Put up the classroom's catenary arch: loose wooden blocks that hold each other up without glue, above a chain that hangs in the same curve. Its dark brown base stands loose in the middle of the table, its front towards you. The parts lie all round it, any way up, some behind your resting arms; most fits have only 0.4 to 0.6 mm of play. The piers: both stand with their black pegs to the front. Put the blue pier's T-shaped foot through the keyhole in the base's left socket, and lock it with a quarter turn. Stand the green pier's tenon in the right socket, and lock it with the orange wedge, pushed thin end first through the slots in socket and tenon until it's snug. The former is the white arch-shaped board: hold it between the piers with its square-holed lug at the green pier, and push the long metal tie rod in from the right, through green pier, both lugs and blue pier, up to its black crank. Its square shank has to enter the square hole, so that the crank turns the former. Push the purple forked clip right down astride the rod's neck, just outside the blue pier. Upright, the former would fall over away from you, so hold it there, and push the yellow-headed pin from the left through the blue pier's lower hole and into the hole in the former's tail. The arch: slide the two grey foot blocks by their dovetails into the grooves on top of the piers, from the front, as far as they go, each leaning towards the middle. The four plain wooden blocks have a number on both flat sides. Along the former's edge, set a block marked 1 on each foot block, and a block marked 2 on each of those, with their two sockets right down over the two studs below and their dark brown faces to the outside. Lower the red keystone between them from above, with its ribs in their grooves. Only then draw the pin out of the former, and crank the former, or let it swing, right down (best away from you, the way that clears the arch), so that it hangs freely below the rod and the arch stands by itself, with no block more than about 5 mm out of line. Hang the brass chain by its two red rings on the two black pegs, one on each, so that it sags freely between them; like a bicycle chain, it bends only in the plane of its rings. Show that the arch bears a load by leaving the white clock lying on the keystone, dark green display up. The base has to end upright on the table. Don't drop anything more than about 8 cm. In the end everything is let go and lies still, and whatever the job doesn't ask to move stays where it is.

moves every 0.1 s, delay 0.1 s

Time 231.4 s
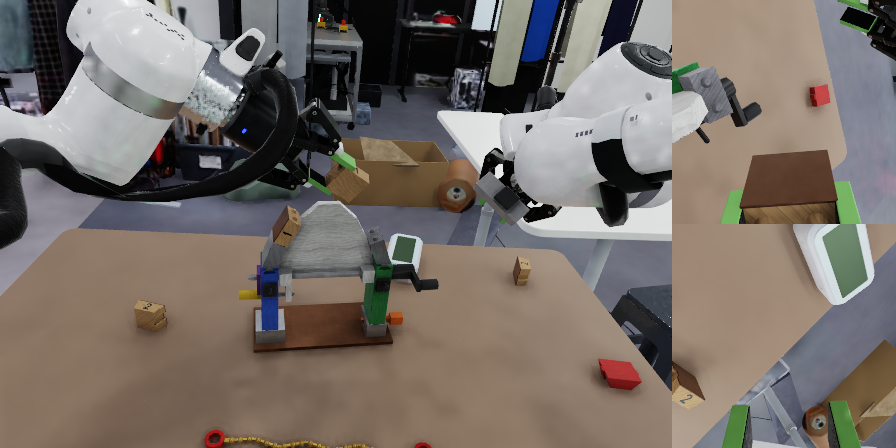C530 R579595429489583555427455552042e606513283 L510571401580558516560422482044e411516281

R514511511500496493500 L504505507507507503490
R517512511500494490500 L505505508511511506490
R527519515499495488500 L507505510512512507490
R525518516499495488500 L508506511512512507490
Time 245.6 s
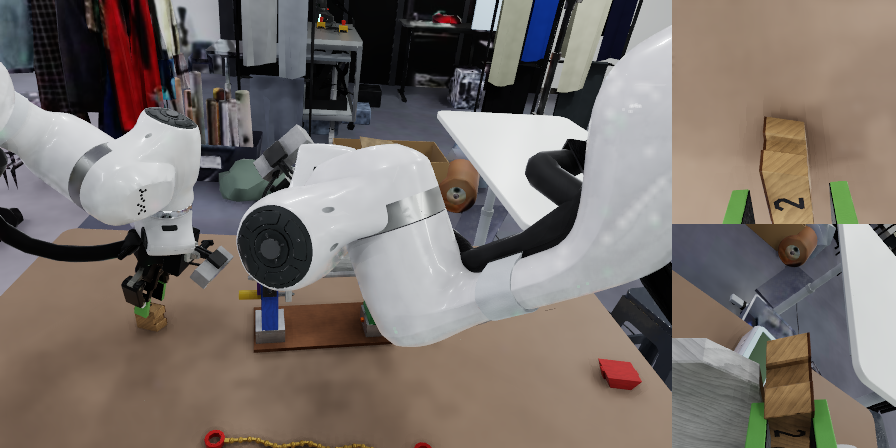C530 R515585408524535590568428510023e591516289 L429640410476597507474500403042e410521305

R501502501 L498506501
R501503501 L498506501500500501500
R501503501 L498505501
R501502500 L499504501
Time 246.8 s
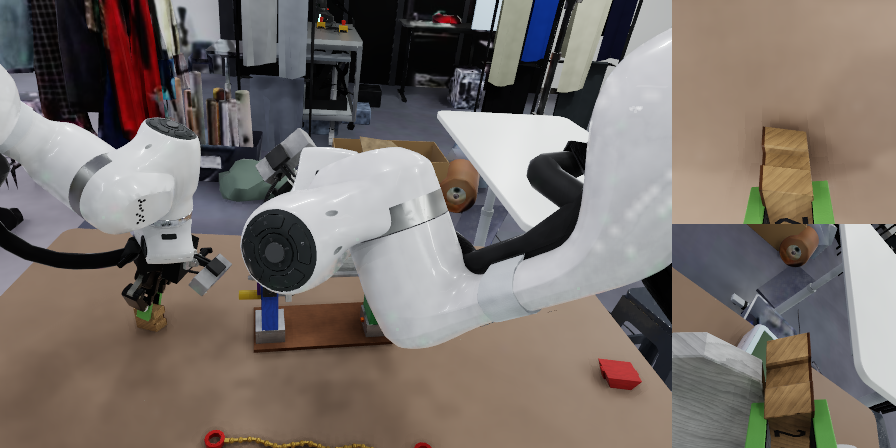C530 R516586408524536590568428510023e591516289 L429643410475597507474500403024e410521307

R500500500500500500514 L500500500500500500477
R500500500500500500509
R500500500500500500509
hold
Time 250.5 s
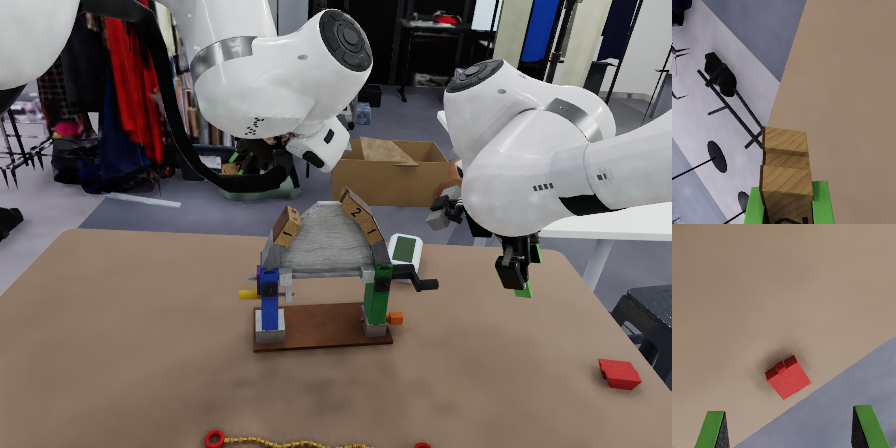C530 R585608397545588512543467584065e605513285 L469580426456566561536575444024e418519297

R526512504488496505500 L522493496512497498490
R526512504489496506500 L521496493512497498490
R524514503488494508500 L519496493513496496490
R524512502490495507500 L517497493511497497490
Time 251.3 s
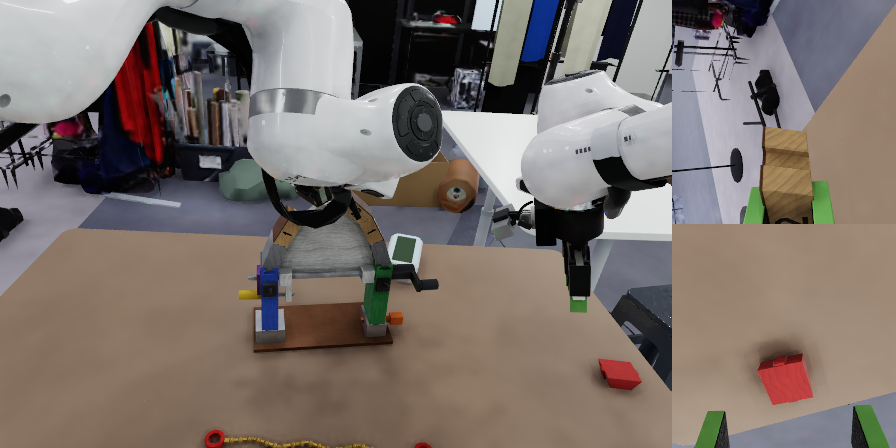C530 R609618398526596491533500595065e607514290 L486577420458547578548584476024e422520297

R522508496499490511500 L514496488514499494490
R521507495500494509500 L512498488511500496490
R523505492502494509500 L511498488511500495490
R518504489504491510500 L511497490513500493490
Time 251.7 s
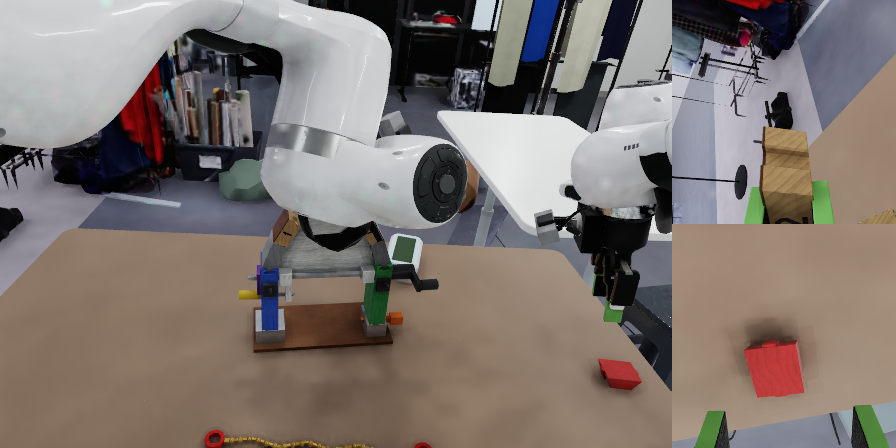C530 R619620396514599493522504597065e611514287 L492577415460537584555583490024e423520295

R520504489503494508500 L511499489511501495490
R517507490503495506500 L511502487511501495490
R507511495502495505500 L510500490512502493490
R511512494502496505500 L510502489510502494490
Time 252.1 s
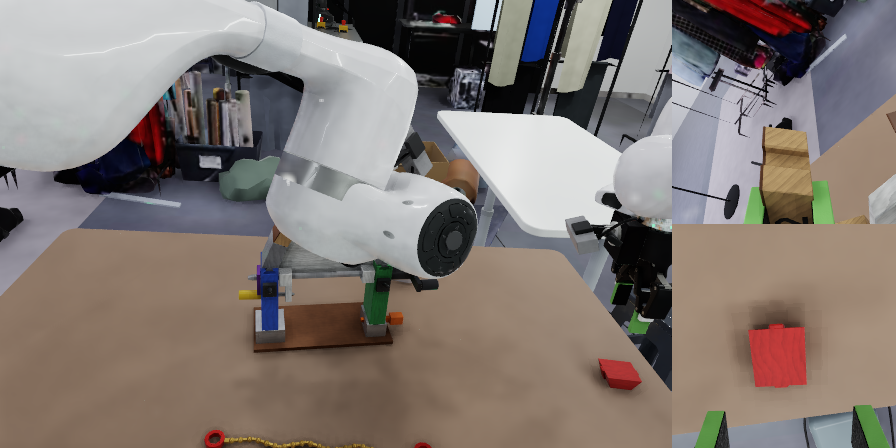C530 R626623392505600498513502599065e614513281 L497577411465526590562578502024e424520294

R508507496502498503500 L502506491506501497490
R500505499 L497506498503500498490
R499507499501499501500 L496508499503500499490
R501506499 L498506498
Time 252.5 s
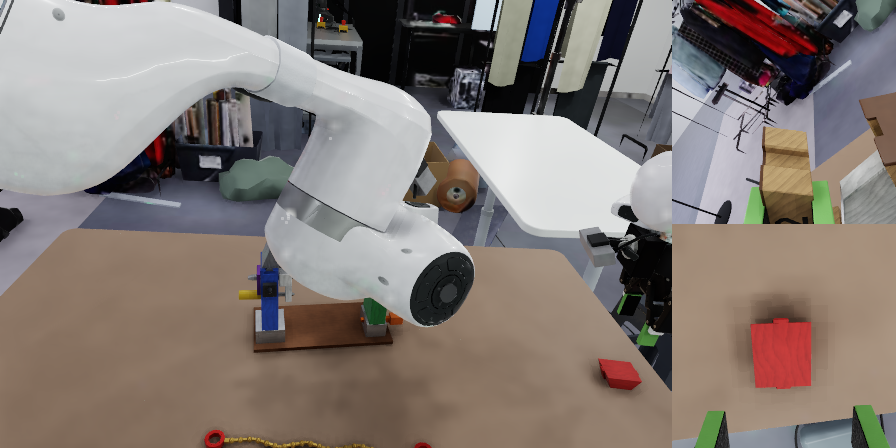C530 R629626391501600500511499599065e615513280 L498580408467521592566575507024e424520293

R502505500 L499505498502501499490
R501505500500499501500 L499505498
R501505500 L499505499
R501505500500499502500 L498504499502500499490
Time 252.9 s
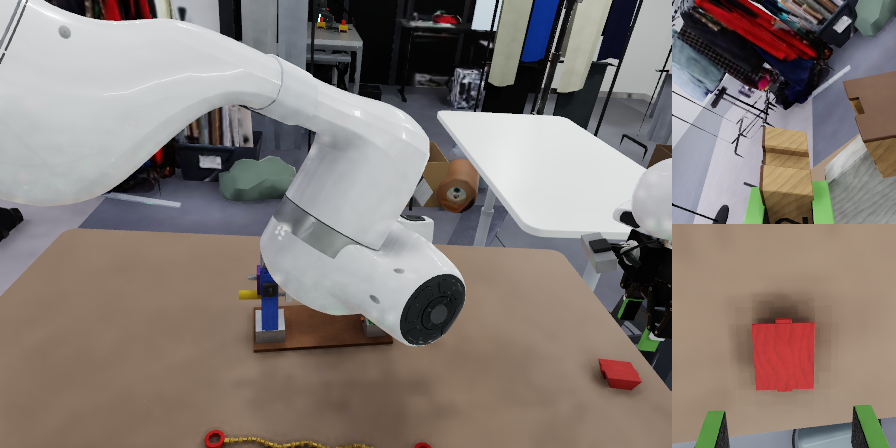C530 R630628390501600501510499599065e616513280 L498583407468520593566574507024e424520293

R500503500
hold
hold
hold
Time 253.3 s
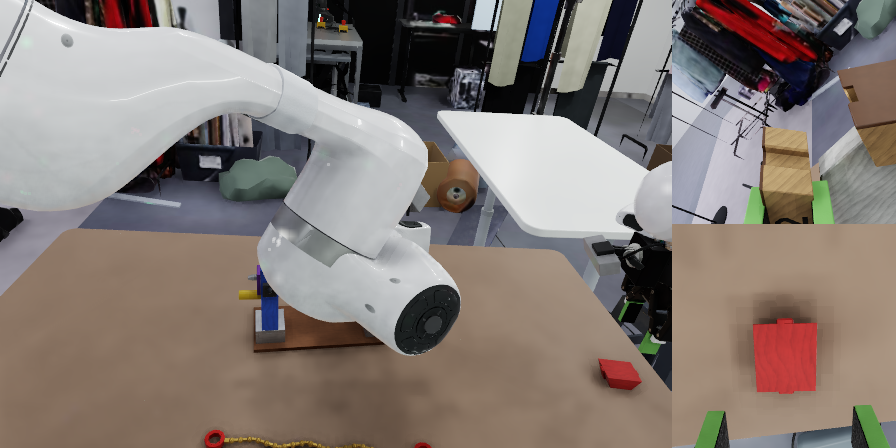C530 R630629390499600501510499600065e616513281 L497584407468519593567574508024e424520293

hold
hold
hold
hold
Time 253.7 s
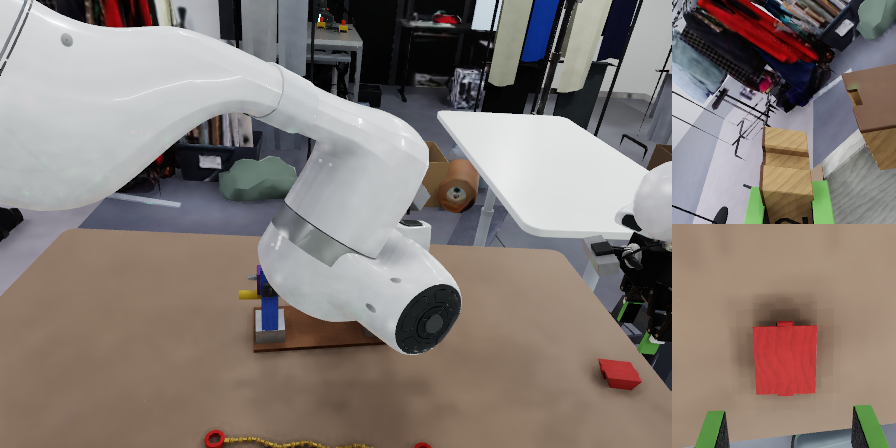C530 R630629390499600501509499600065e615514282 L497584407468519593567574508024e424520293

hold
R500513500 L500502500
R500527500 L500505500
R500535500 L499505500
R500528501 L498503500
R499518501501501500500 L498501499
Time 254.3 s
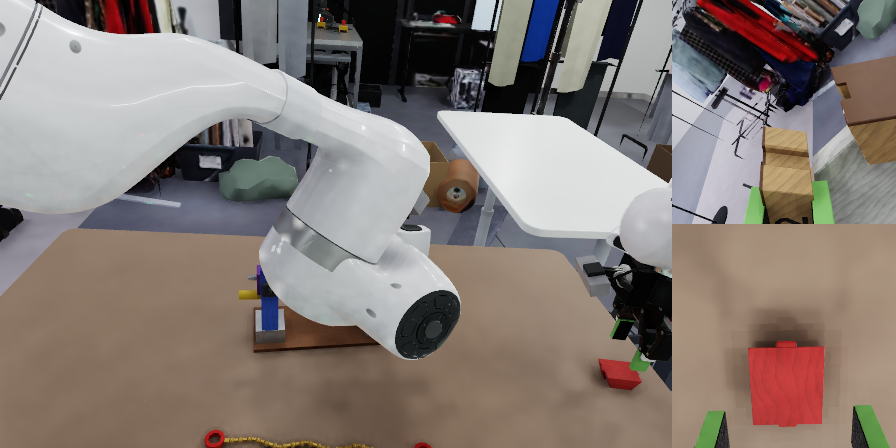C530 R630639390499600500509500600065e614514287 L497585407468519593567574508024e424520294

R500514500 L498501499
R499514499 L498502499
R500511500 L498501499
R500508500
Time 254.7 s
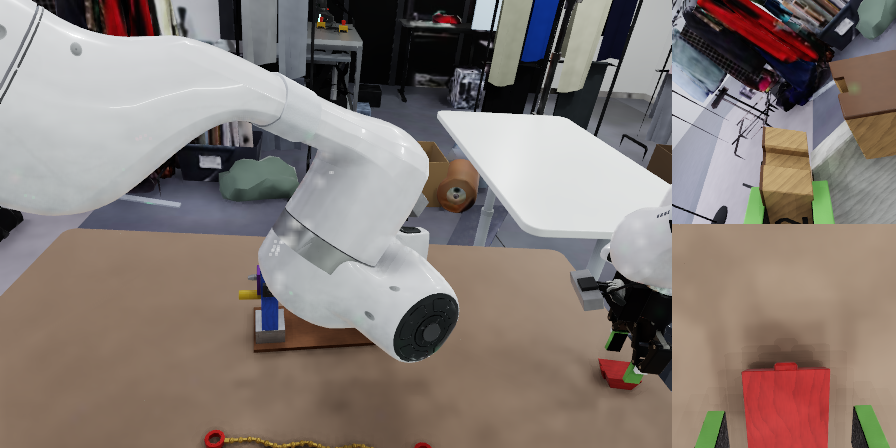C530 R630645390500600501510499599065e613514291 L497586407468519593567574508024e424520294

R500506500 L498501500
R499507500 L498501500
R499506500 L498502500
R499506500 L498502499
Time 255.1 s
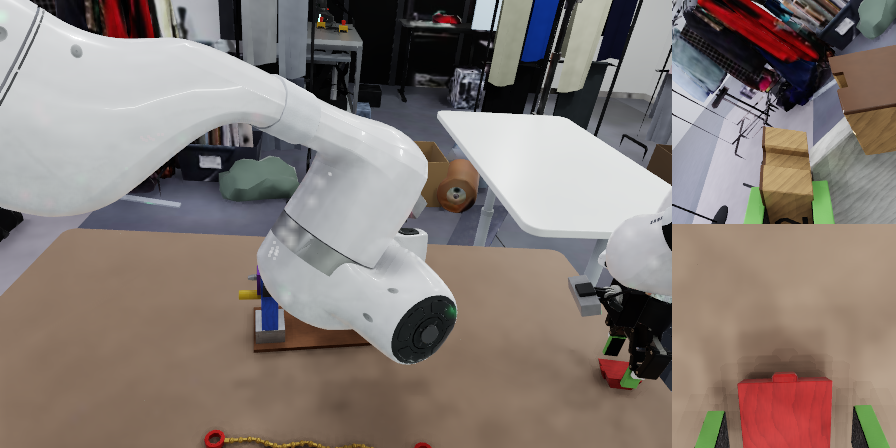C530 R630648390500600501510499599065e612515293 L497587407468518593567574509024e424520294

R500504499 L498502499
R500503499 L498502499
R500502500
R499501500500500500460
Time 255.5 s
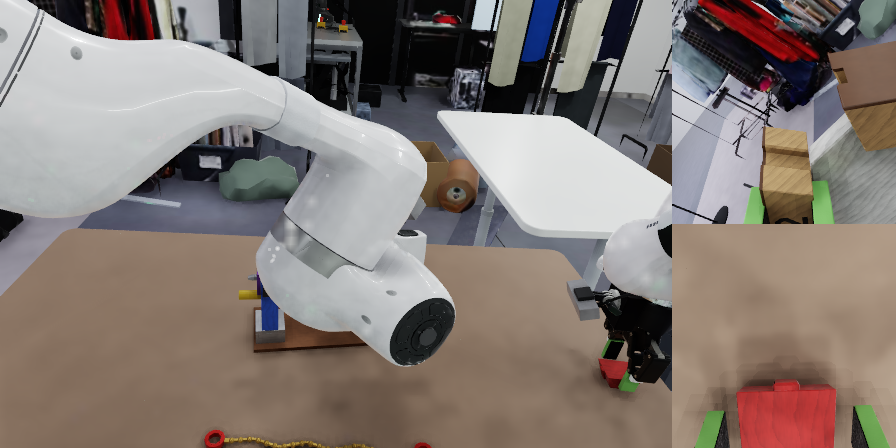C530 R630649390500600501510499599065e612515295 L496587407468518593567574509024e424520294

R499501500500500500460
R500500500500500500460
R500500500500501500460
R500500500500501500460
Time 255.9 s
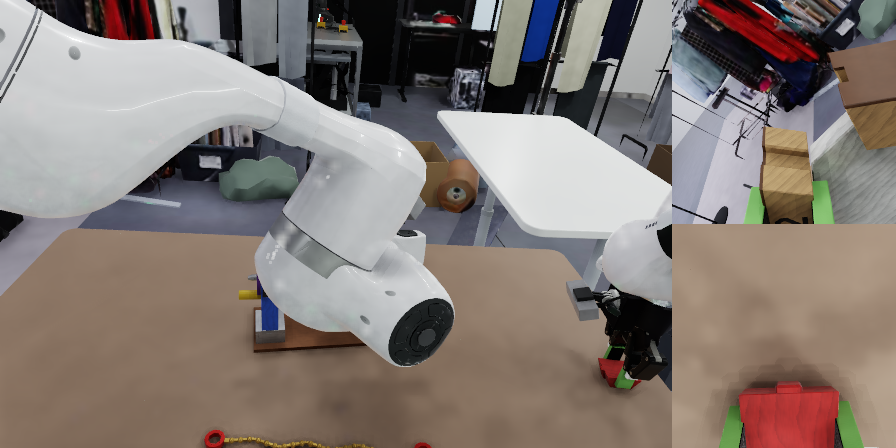C530 R630650390499600501510499599044e612515295 L496587407468518593567574509024e424520294

R500500500500500500460
R500500500500500500460
L500501500500500500514
L500501500500500500509
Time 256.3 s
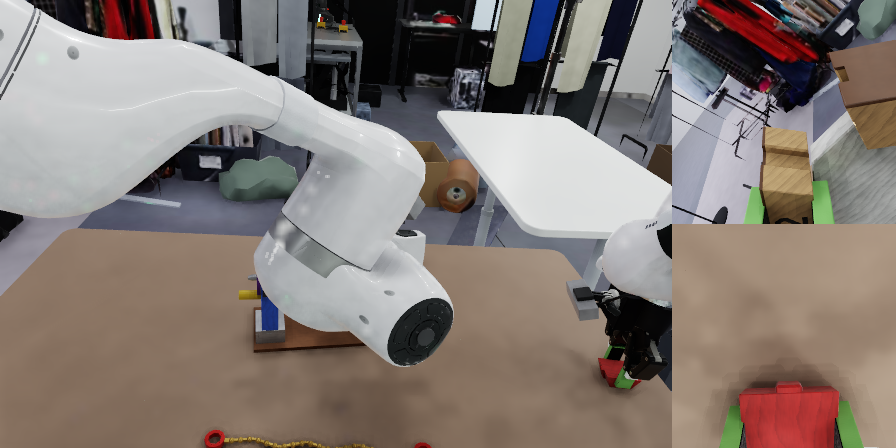C530 R630650390499600501511499599044e612515295 L496587407468518593567574508024e424520293

L500501500500500500509
hold
L502496501
L501498500
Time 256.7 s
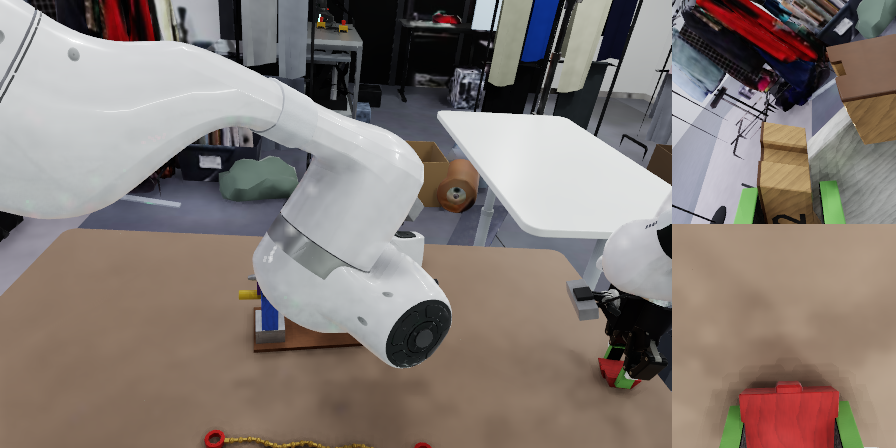C530 R630650390499600501511499599044e612515295 L496587407468519593567574508032e424520293

hold
hold
L504497488
L508495477
R500489500 L506491471496498495500
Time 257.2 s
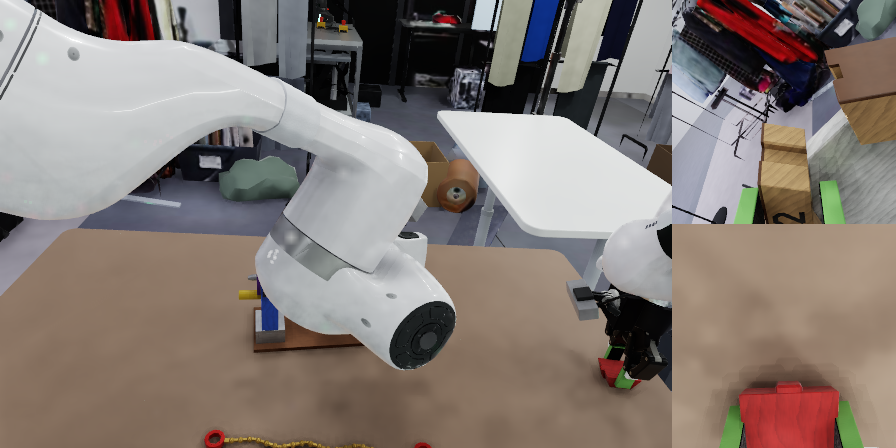C530 R630650390499600501511499599044e612515294 L497587404468518593567574508032e424519292

R500477500 L501488474493496490500
R497465499 L496488488491495487528
R494463499 L495492495491495488528
R493472501 L495497501492495491525
